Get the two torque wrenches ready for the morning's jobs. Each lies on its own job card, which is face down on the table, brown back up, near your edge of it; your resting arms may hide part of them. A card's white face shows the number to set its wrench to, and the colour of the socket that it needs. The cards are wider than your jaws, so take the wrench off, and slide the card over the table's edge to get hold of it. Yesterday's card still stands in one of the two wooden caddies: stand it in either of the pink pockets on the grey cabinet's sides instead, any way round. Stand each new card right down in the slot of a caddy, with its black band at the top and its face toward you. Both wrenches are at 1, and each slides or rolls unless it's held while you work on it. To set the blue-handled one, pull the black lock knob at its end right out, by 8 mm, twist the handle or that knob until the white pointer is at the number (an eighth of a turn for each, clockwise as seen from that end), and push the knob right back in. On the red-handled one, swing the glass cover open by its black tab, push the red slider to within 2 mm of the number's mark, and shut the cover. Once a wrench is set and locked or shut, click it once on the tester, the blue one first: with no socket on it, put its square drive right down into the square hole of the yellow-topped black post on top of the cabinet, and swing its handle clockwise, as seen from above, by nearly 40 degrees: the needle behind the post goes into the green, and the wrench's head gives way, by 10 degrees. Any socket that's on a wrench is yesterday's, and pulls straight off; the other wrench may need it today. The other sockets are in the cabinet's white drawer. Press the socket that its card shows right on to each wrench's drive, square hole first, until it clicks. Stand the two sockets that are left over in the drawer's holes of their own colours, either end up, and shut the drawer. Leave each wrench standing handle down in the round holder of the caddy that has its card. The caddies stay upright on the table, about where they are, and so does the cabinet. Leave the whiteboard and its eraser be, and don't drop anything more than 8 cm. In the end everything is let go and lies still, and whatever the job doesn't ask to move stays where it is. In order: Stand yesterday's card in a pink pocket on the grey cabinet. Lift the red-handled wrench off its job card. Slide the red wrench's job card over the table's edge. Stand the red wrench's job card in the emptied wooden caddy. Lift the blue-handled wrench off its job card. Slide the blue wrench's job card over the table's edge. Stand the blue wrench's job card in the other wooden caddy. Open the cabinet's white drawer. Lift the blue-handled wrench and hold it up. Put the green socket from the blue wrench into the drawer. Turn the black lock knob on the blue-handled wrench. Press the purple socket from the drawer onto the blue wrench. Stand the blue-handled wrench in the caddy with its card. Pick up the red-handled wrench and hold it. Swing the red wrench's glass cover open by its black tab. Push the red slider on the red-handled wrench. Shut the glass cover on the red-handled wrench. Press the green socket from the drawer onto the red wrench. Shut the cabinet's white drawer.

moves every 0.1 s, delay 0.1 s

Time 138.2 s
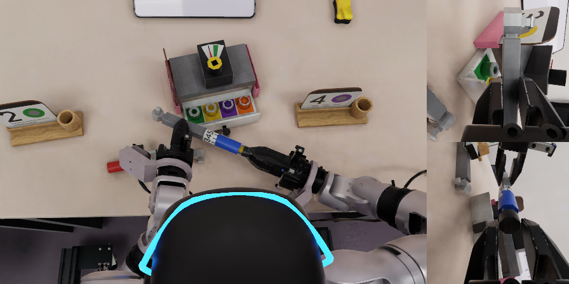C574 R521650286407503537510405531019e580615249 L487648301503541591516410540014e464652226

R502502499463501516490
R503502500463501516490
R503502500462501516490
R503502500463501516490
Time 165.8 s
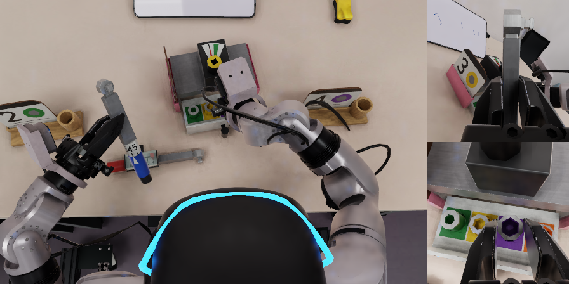C574 R509652316467569564591505541022e556628268 L464623293556499583566440455014e441640221

R494472493515481509490
R493461490520480513490
R493450491524479515490
R495439494529478515490
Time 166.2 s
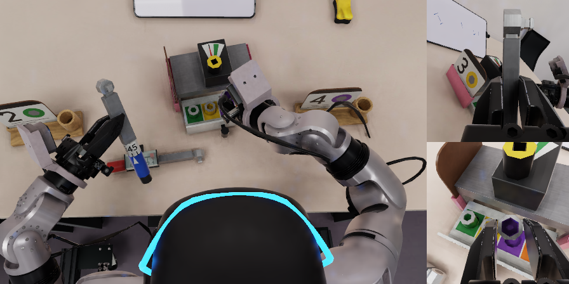C574 R509644314445552565578506562022e565626264 L464623293556499583566440455014e441640221

R496433496532478514490
R500434496535479510490 L517503507501505506490
R503436494537479506490 L534507513503511512490
R504443489537479501490 L552514513502517515490
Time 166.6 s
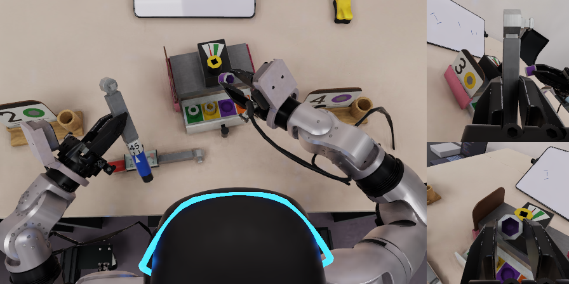C574 R510625313423519560560491580022e573623257 L467623295558500581566443452014e441640224

R504451485536479497490 L561519509501520515490
R503464478534478492490 L567523500498521508490
R501474472532477488490 L569526494496519502490
R501485467530476485490e503497496 L563521495499509495490
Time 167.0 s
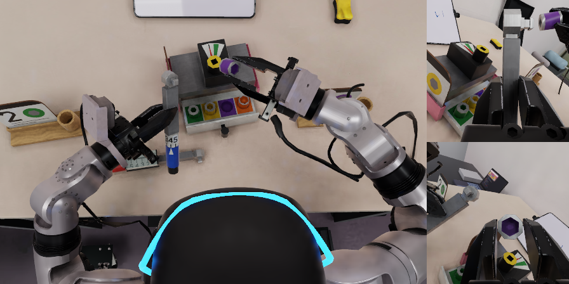C574 R511610307408500540535456582022e576620254 L487628297575506565560452436014e443642234

R500492465528476483490e502498499 L557512500505499492490
R502500467527478481490 L538502501512489493490
R503505469527479480490 L523496498516485495490
R505510478523483481490 L512494490515486495490
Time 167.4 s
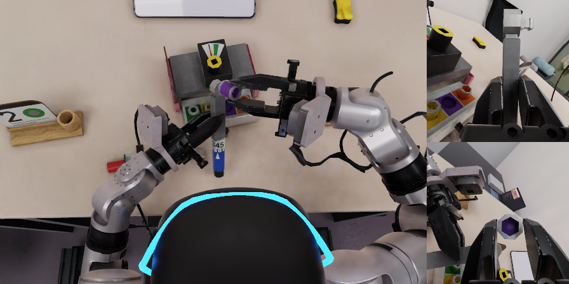C574 R511607296401510512500426567022e577619253 L504633297574497568557448436014e455649233

R506515485519487482490 L509493483512490492490
R508520491515491482490 L508497479507494492490
R508522494512493483490 L507499479503496492490
R506515497507496489490 L507496486502499495490
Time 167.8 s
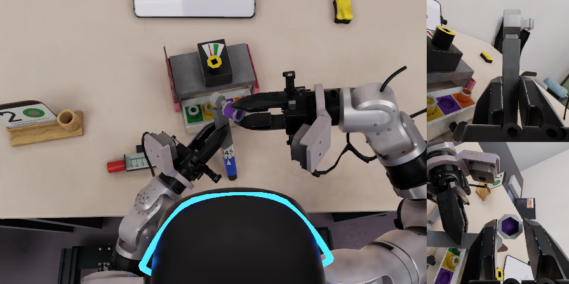C574 R512612290405530500473415546022e577618254 L505635293562486577562449440014e462651221

R503507500503499495490 L507493492503501497490
R502502501 L506491496503502498490
R502501501 L506493497503502499490
L506494497
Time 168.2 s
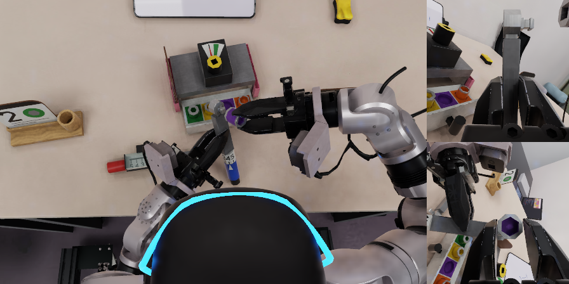C574 R513614290407537499466415541022e577617255 L505635291561484578562448441014e463650217

L506494497
L504495498
L503496499
L501498499
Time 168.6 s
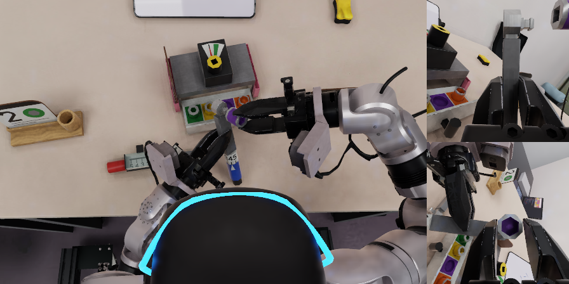C574 R513614290407537500466415541022e577617254 L507634290562483577561449439014e463650217

hold
hold
hold
hold
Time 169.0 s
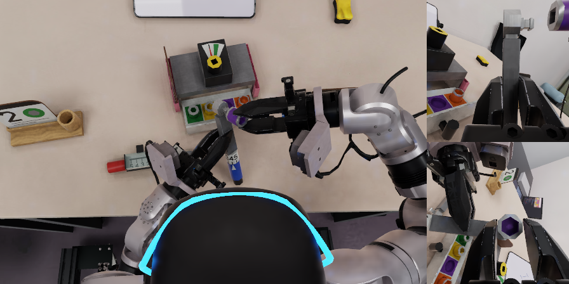C574 R513614290407537500466415541022e577617254 L507634290562482576561449439014e463650217

R499502502499500501490
R498505504497501502490
R498508505497501503490
R498509506497502503490
R499507504
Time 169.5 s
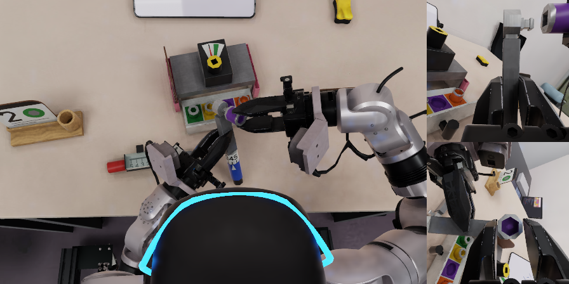C574 R513616291406534500470416545022e577618255 L507634290562482576561449439014e463650217

R499503502
hold
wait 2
R498501501
R497502501500500501490
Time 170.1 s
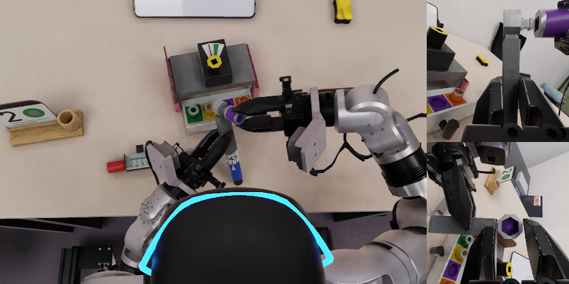C574 R513617292406533500471416546022e576619255 L507634290562482576561449439014e463650217

R497502502
R498502502
R499502501
hold
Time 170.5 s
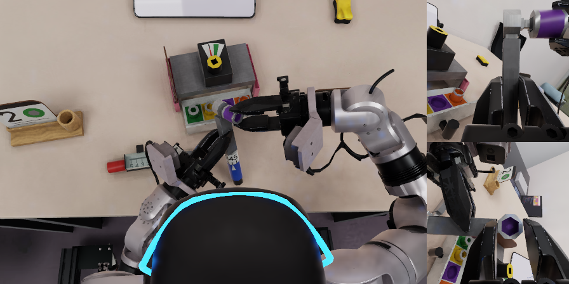C574 R512618293405532500472416547022e576620255 L507634290562482576561449439014e463650217

hold
hold
R498501501
R497501502
R497503504
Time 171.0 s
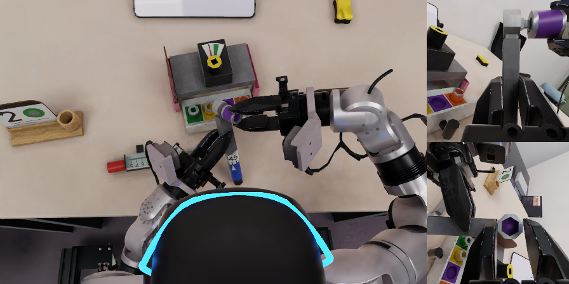C574 R512618293405532500472416546022e575621255 L507634290562482576561449439014e463650217

R496503504
R495504505
R495505505
R497503503
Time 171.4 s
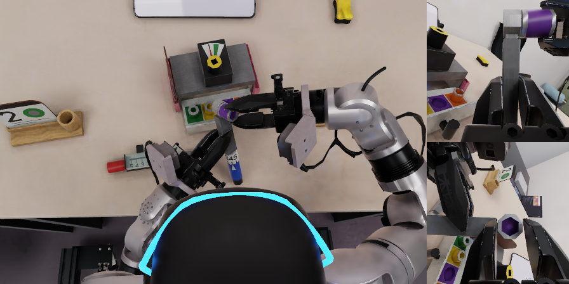C574 R510619294405532500472416546022e574621257 L507634290561482577561449439014e463650217

R499502502
L503499499
L503499499
L502499499
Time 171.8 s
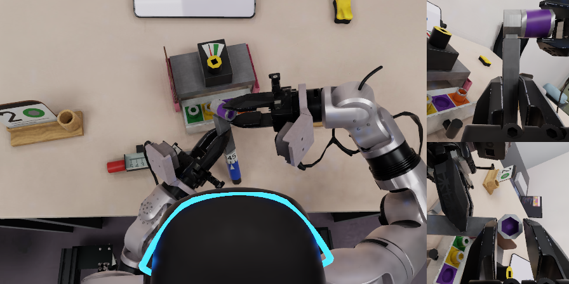C574 R510619295405532500472416546022e574622257 L506634291561483577562449440014e463650217

L502499499
L502499499
L502499499
R500500499500500500517 L502499499
R501499498500500500517 L502499499
R501498498500500500514
R502497496 L494502504499496500490
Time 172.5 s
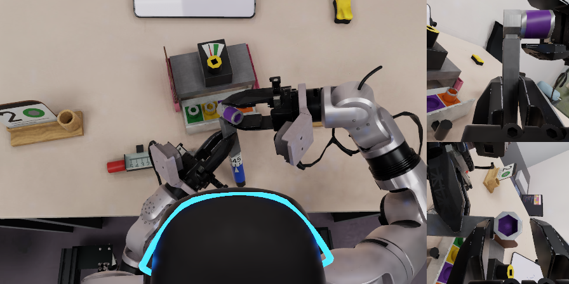C574 R510620295405533501471416546036e574622257 L508634289564481574558449437014e463650217

R513492495 L495502504499496500490
R524488493 L496501503
R531485491 L498501502
R532484492 L499501500
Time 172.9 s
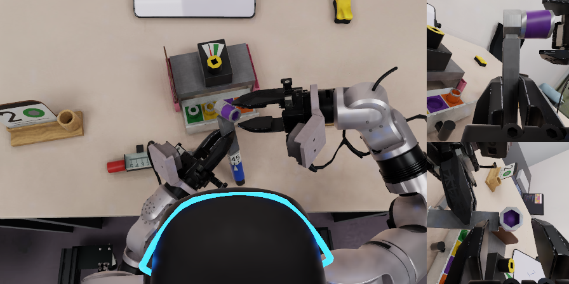C574 R515618294406533501471417547038e576620255 L508634290562481576560449438014e463650218

R518488492493499507500 L500496499505508501490
R504494493486500513500 L501490498511517501490
R497499493478501517500 L500482494517525503490
R496502495473502518500 L496478491520528504490
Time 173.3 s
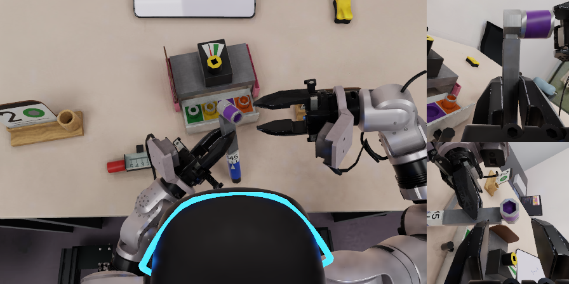C574 R521616292403525498478420556038e578619251 L508632290572477566553457427014e459650222

R495502494469501518500 L493475487520529507490
R493503493468500517500 L490474486519529509490
R492504492467499516500 L489477486516525509490
R491504492466498516500 L488479488513521508490
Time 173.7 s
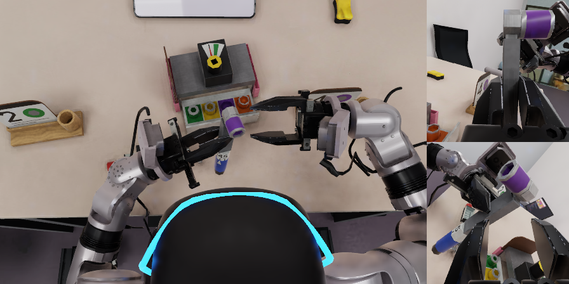C574 R519619290400504495493443582038e578623248 L505624285592474529525482405014e449646234

R490506491467497514500 L489483491509516507490
R489508490468496512500 L489485493508513506490
R491508490472495510500 L492490497504507503490
R492507490476495508500 L494493501502503501490
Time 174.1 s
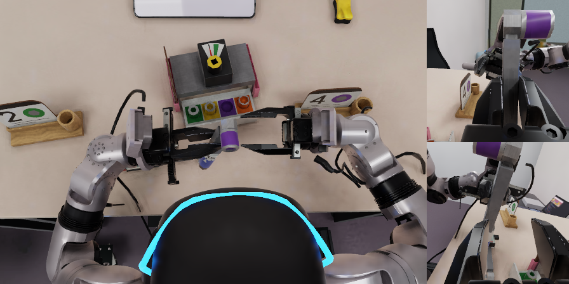C574 R515622288401487494497478598038e577626247 L502619282598480506505496400014e443641241

R494506491481495506500 L496495503
R495505491484495505500e496508497 L496496504
R497503494490496504500e497507497 L496496504
R499500496495498502500 L497496504
